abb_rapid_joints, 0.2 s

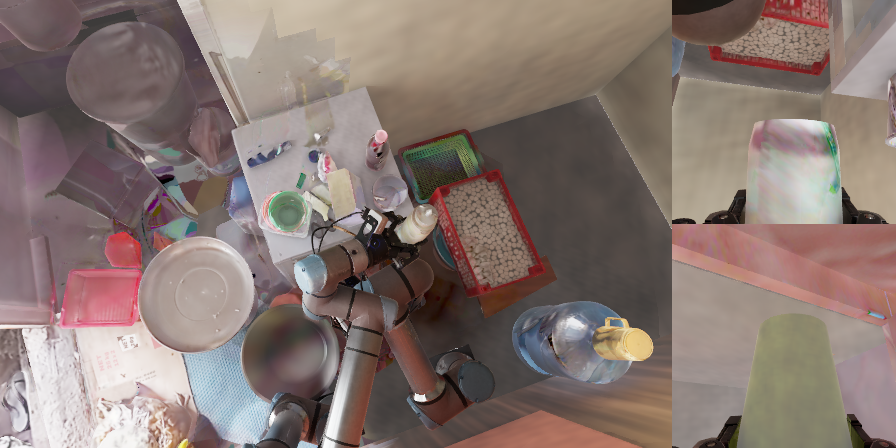R joints 103 -31 131 -253 -78 -6, 518 82 159, 81 39 -44, -43 90 -1, 76. L joints 57 -97 100 -154 -134 19, 437 -124 752, 14 -93 -35, 98 17 -5, 64. Camera 266 142 1705, 25 -9 -96, -31 -95 0
T_ROB_R: MoveAbsJ [102.5,-30.7,131.0,-252.8,-78.2,-5.5], vmax, fine, tool0;
T_ROB_R: g_MoveTo 76.4;
T_ROB_L: MoveAbsJ [57.1,-96.9,100.0,-153.8,-134.2,19.2], vmax, fine, tool0;
T_ROB_L: g_MoveTo 64.0;

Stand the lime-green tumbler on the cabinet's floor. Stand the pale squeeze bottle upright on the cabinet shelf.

T_ROB_R: MoveAbsJ [103.3,-30.9,127.4,-249.3,-79.0,-5.1], vmax, fine, tool0;
T_ROB_R: g_MoveTo 36.8;
T_ROB_L: MoveAbsJ [56.9,-95.6,100.5,-158.0,-135.0,19.3], vmax, fine, tool0;
T_ROB_L: g_MoveTo 24.0;
